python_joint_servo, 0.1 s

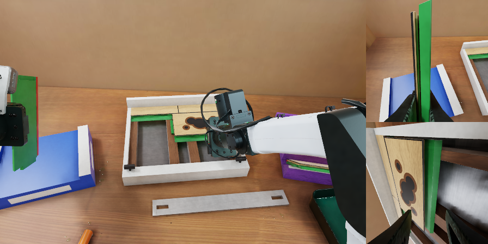R joints 22 112 66 0 3 99, 470 -74 70, 66 21 -72, -72 -11 -69, 44. L joints 16 55 49 -24 5 11, 319 329 266, 85 16 -51, 12 -99 -11, 12. Camera -19 8 590, 72 0 -69, 3 -100 3
right.servo_j([0.383, 1.961, 1.151, 0.004, 0.044, 1.725])
right.gripper.move(0.044)
left.servo_j([0.273, 0.964, 0.856, -0.420, 0.092, 0.185])
left.gripper.move(0.012)

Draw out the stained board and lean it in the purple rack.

right.servo_j([0.399, 1.990, 1.186, 0.020, 0.083, 1.747])
left.servo_j([0.255, 0.977, 0.914, -0.441, 0.132, 0.416])
left.gripper.move(0.000)
